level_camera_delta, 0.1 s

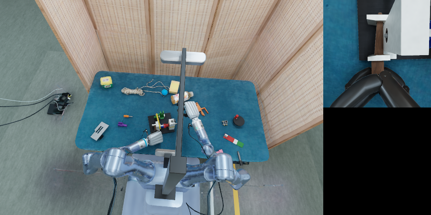R 119 1024 547, -93 34 17, -6 -58 81, 20, tips -29 100 108, -51 116 132, -52 87 95, -55 85 65, -70 83 53. L -19 1271 447, 0 96 27, 98 -4 17, 19, tips 19 101 112, 44 114 136, 38 76 82, 48 74 63, 62 70 51. Camera 1297, 2 88 47, 100 -2 0

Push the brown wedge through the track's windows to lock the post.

R500500500500500500505t500500499i500499500 L500498502501500499511t501499502i500502501l500500500
